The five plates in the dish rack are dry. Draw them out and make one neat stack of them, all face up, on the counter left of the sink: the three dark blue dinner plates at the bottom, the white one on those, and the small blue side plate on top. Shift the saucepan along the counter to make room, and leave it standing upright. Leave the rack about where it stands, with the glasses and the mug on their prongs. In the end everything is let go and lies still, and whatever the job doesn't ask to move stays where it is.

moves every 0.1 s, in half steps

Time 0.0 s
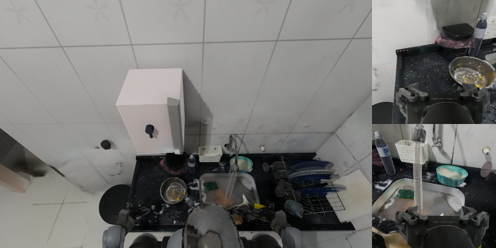C549 R593785343478560577596500527102e587741198 L423784344521559578597500474102e422733196

L505506507496500501494
L512512514492498499495
L529520536486498500480
L543530550480496499483e339464587
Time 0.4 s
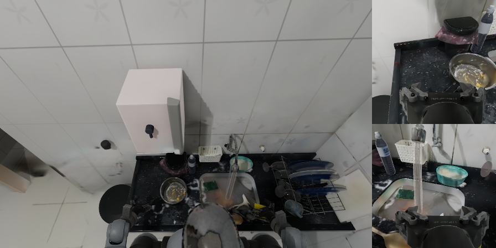C549 R593785343478560577596500527102e587741198 L426787349519566573597497477088e412735205

L553534561476498499470e272410643
L556556553468498501479e287412694
L552560553466498503471e350450709
L546556552470498504481e411484698
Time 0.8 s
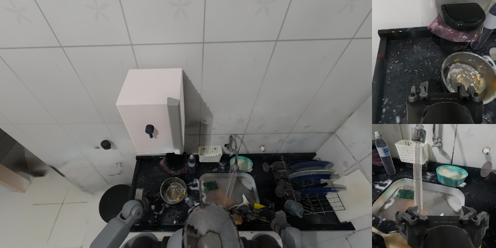C549 R593785343478560577596500527102e587741198 L438797360518579558598491482053e377723237

L529538534486498504488
L518530514
L512518500e486480530
L502504502e485474520
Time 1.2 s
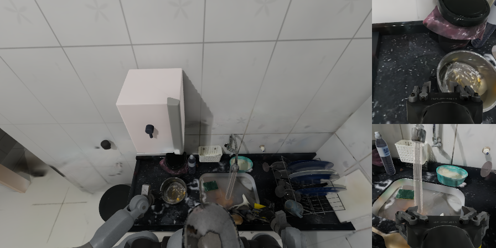C549 R593785343478560577596500527102e587741198 L442801363517581556598491483046e373723252

hold
hold
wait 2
L504522512
L507540523
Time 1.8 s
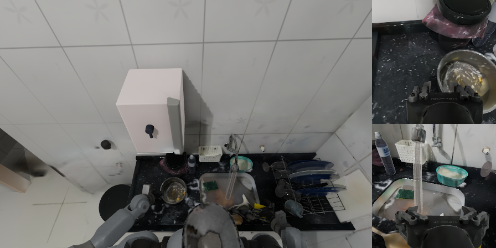C549 R593785343478560577596500527102e587741198 L442804364517582555598492482046e372723254

L506546531500500500494e502520542
L507546533500500500494e502518546
L502544532500500500492
L508542531500500498495
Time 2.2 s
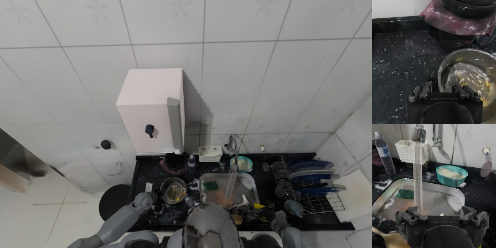C549 R593785343478560577596500527102e587741198 L444814370517582555598492482038e374729261

L505532522
L502518516e495492533
L501508508500500500463e488480530
L495500507500500502463
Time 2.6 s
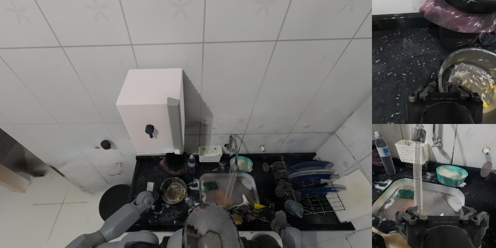C549 R593785343478560577596500527102e587741198 L444817373517582555598491482015e374730265

L500500502500500500476
L500498502500500500495
hold
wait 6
L496490501500498500496
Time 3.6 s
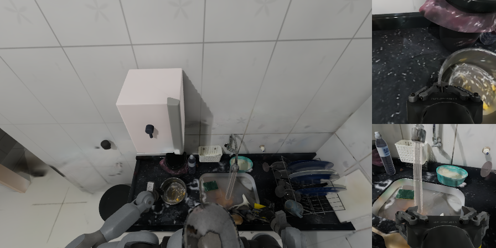C549 R593785343478560577596500527102e587741198 L444817373517582555598491483005e374729265

L492480499500496500496
L467472497502486500496
L445470496502476500496e472432504
L421478495500468502496e472424504
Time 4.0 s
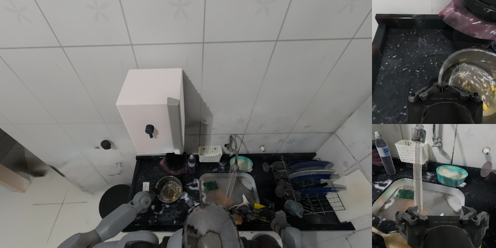C549 R593785343478560577596500527102e587741198 L434813372509582556600491497005e371721265

L411484496502464502496
L409494499502462500496
L410498505500464500496
L407502515500464500496
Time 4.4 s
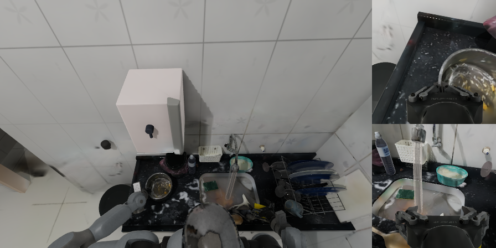C549 R593785343478560577596500527102e587741198 L415813372493582556596491525005e369714264

L406506521502464502496e508526485
L422510519502470502496e512542482
L437514515500474500496
L460514514500484500496
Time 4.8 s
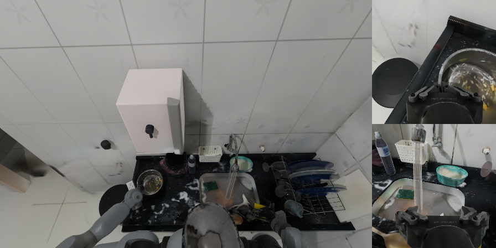C549 R593785343478560577596500527102e587741198 L400815375481582553589492544005e370719262

L480514513502492500496
L493512505
L497506505
L496502503
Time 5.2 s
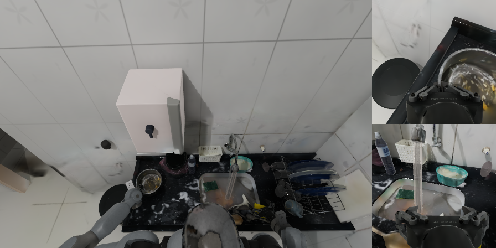C549 R593785343478560577596500527102e587741198 L399817376480582554588492546005e371722262

hold
hold
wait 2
R489484522505490493489 L498502498500500500514
R478470544508478487489 L498502498500500500512
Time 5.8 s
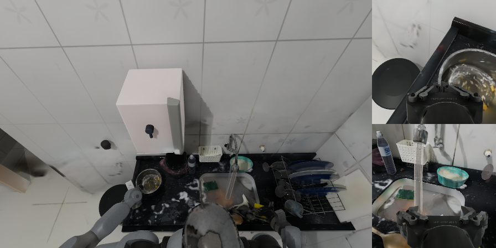C549 R592783346477560577595496532097e593741202 L398817376480582554588491546010e371722261

R473452583511460478469e632506576 L500500498500500500526
R479444610514450470474e676498619 L500500500500500500519
R513450623507450467460 L507482489500500500515
R540460626499454466470 L511466478500500500506
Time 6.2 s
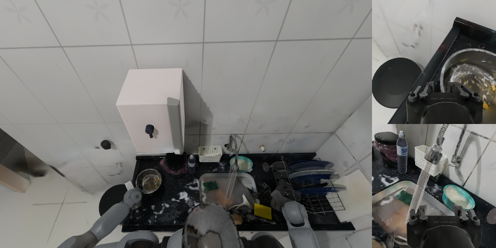C549 R590773367463561570576476561055e624737225 L398815375479582553588492547034e370718261

R573452619491462463460 L516454473
R589444605484466460470 L520452469
R611434583480474456480e598304648 L520452471500510500500
R622432562475480453492e558280627 L520456471500520500500
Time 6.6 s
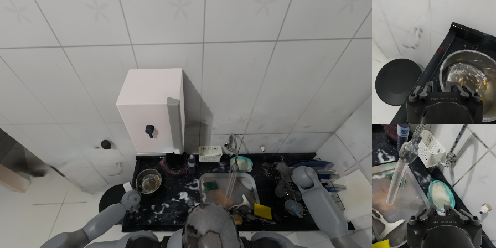C549 R607762385468579552550468580019e648707258 L401806369481582555590492543035e367705259

R625426543475484451500 L519458475502532500500e521536390
R621426529473484451500 L512460474504536497500
R622416519473486451500e472332587 L509460479504538497500
R619408515473486449500e453326583 L509460479502540500500
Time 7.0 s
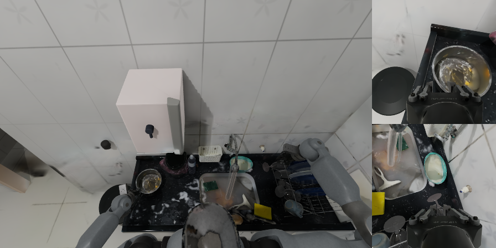C549 R631747390493595531528472592017e647673278 L404798364498581559598491515035e372709239

R632406502470486446500 L507462479502542500500e511464450
R627416496468486448500 L507462479504542499500e505450465
R623438485467490454500 L501466476502540502500
R618454479468494460500 L501466476502540500500
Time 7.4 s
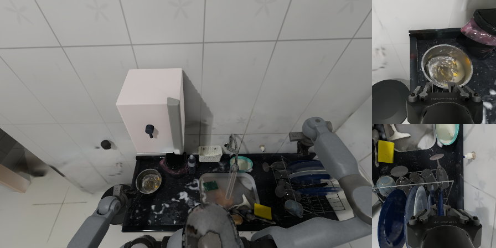C549 R656731387526596509510488599017e636651291 L407790360518579558598491482035e374702232

R613472474469496466500e443446556 L501466480502538500500e499454492
R605478473471496470500e443454556 L497468480502536502500e496454501
R582482478479498477500 L500478486500526502500
R553490487486500486500 L497486492500514500500
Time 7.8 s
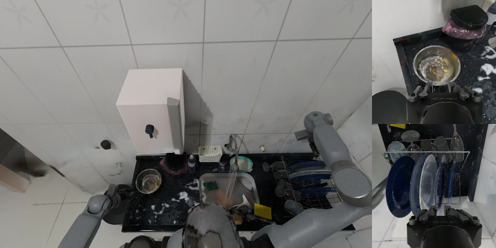C549 R674728383543590494506504600017e627644301 L408784356531579553591492460035e374696231

R525496494493500493500 L499494496500508500500
R510500499e485486506
Re488486504
R504496497
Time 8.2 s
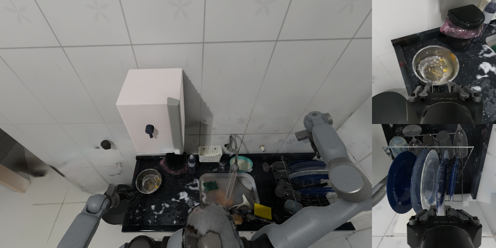C549 R676728382544589492506506600017e625643303 L407783356532579553590492458035e374695231

R502496500
hold
hold
hold
R508518497504500499500
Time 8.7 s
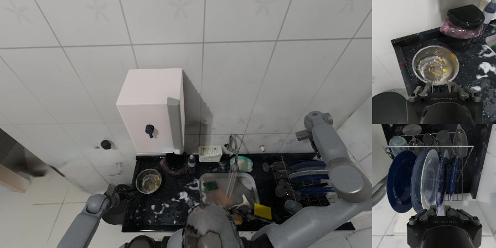C549 R677728382545589493506505600017e626643303 L407783356532579553590492458035e374695231

R517538494
R524558486502500502500
R529566488504500501500e506508499
R526562486e499504506
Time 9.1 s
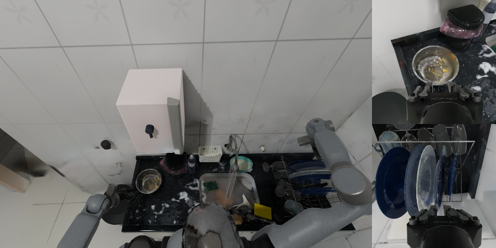C549 R683736382546589497506500600017e628644301 L407783356532579553590492458035e374695231

R522554485
R507560489497500505500
R504564487495500505500
R502564486495500505483
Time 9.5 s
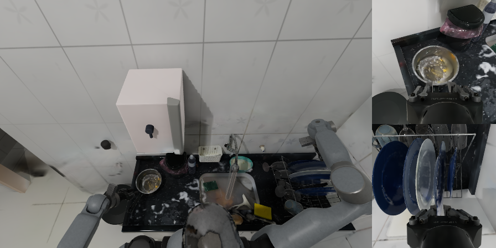C549 R685737382547588498506499600013e627644301 L407783356532579553590492458035e374695231

R500500500500500500483
R500500500500500500492
R499472510
R499484508
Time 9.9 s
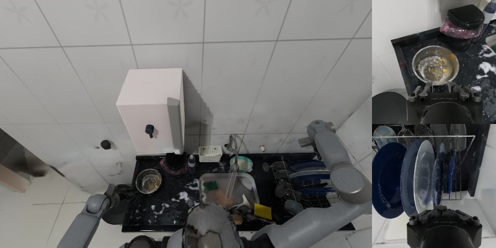C549 R685738383546589498506499600000e627645302 L407783356532579553590492458035e374695231

R500498502
hold
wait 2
R496492501
R492484499
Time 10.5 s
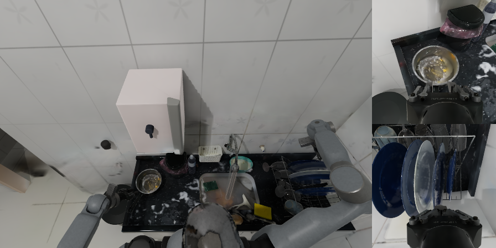C549 R684737383547588498506499600000e627644302 L407783356532579553590492458035e374695231

R486474500500500500514
R481472497498500500509
R483478492496498503520e480476501
R486484488494498503515e478476501
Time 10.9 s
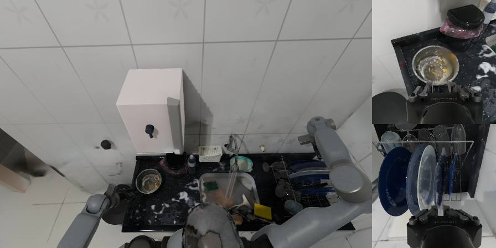C549 R681732382545589496505501600016e625641301 L407783356532579553590492458035e374695231

R498488486496500501516
R497494492498500500509
R497498494
Re490492503
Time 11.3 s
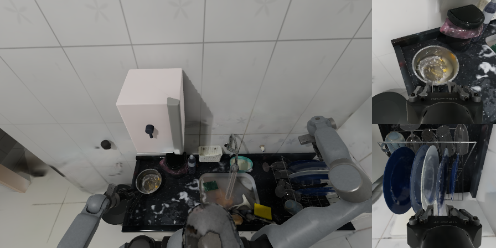C549 R680731380545589495505503600028e624640301 L407783356532579553590492458035e374695231

Re490492503
hold
hold
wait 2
R504504499
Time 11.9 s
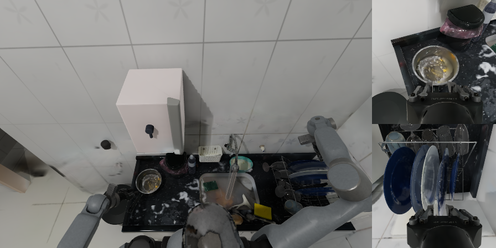C549 R680731380545589495505503600028e623639302 L407783356532579553590492458035e374695231

R506510499
R512522498
R518534496
R522542495e500510516
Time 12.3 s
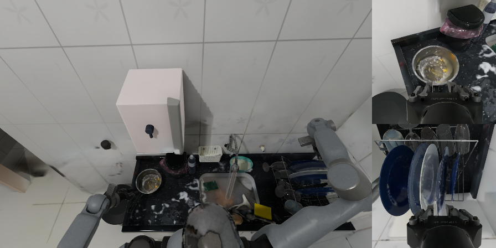C549 R682736380545589496505502600028e623640303 L407783356532579553590492458035e374695231

R523542495e500510516
R523538493
R520536495
R516528496
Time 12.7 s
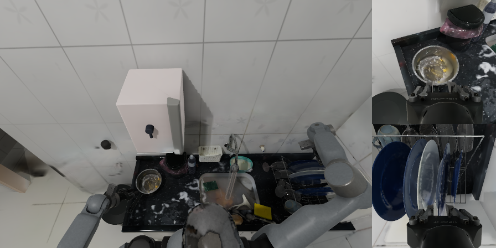C549 R686743380545589495505503600028e624643305 L407783356532579553590492458035e374695231

R512518496
R508508499500500500472
R504504499500500500472
R502502500500500500483
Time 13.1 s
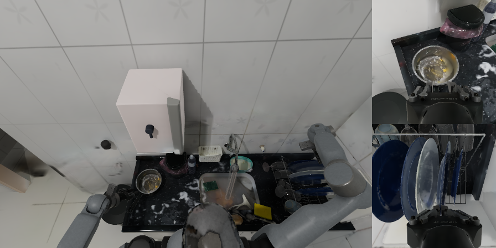C549 R687744380545589496504502600004e624644305 L407783356532579553590492458035e374695231

R503502495
R503502495
R503502495
R501502496
R501502496
R501502496
R501502496
R501502496
R501502496
R501502496
R501502496
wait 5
R501490496
R501480496
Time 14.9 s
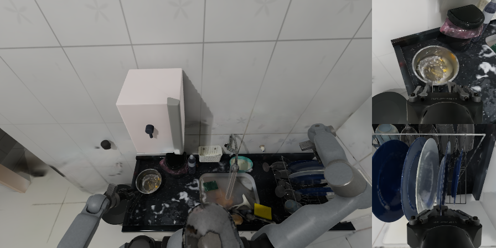C549 R687744380545589496504503600004e624643305 L407783356532579553590492458035e374695231

R497450494
R495426497
R482396499
R468382501
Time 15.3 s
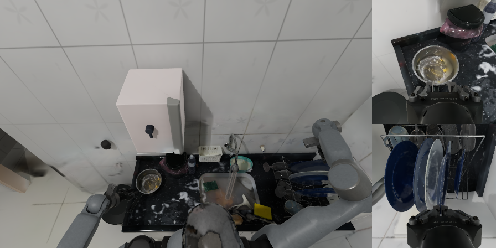C549 R685731375544589492506506600004e622638301 L407783356532579553590492458035e374695231

R439386511506496499497
R419398513506496499497
R389426516504496499497e433436483
R371446518506494497497e422434489
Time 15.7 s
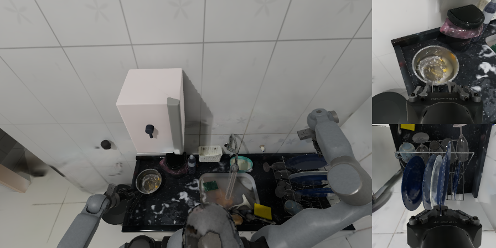C549 R666716375543590493507505600004e614628297 L407783356532579553590492458035e374695231

R365466515503494495497
R364480513
R363494515502492500497
R367500517504490499497e429464500
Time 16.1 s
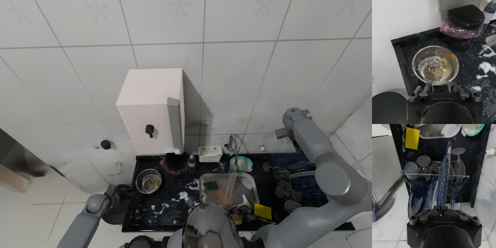C549 R639715376543590493506505600004e603620295 L407783356532579553590492458035e374695231

R388506510510482501497e446464475
R412504504514472500497
R436508493519462505497
R448512489523452509497
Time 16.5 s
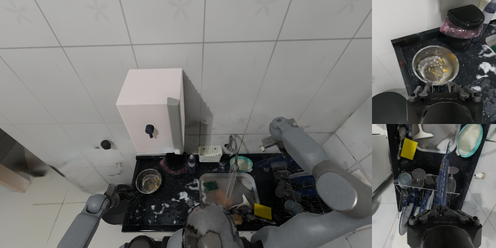C549 R624719375541591511485495599004e600616285 L407783356532579553590492458035e374695231

R462522473522450511497
R465532467520450511497
R468544458520450513497
R470550456520448513497
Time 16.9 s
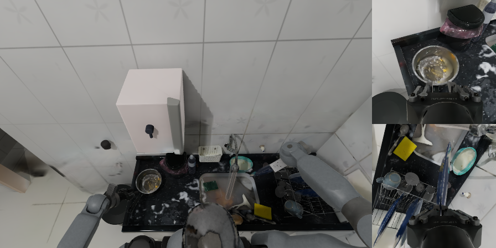C549 R619728367525590535451480585004e614623261 L407783356532579553590492458035e374695231

R468560448518450512497
R464566446516450514497e560586384
R461572435514450514497e542586381
R461574427516450516497
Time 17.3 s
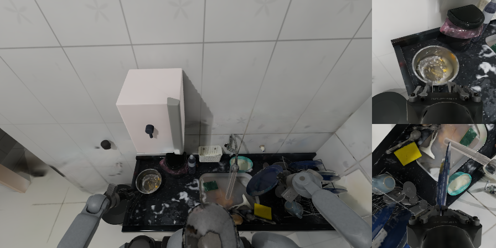C549 R614743354503587549425469559004e624638238 L407783356532579553590492458035e374695231

R455574413513456518497
R452574404507462523497
R444568405506466525497
R437562408504472526497
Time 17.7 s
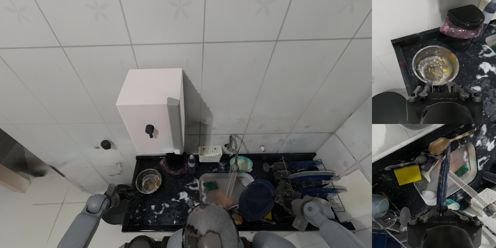C549 R605760334476583549416456533004e623646224 L407783356532579553590492458035e374695231

R415558425502472530497e502504500
R399556440503472534497e527506531
R386558464505472534497
R379556485505474534497
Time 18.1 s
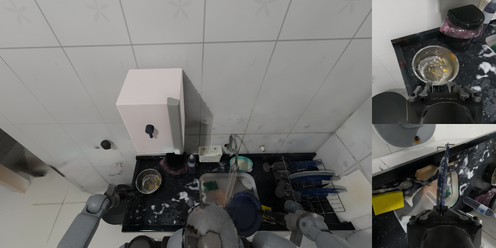C549 R585774323450575543422439515004e630652229 L407783356532579553590492458035e374695231

R370546510507478535497
R370544524509480535497e583590599
R372540538508484531497e574604609
R372542540504488530497
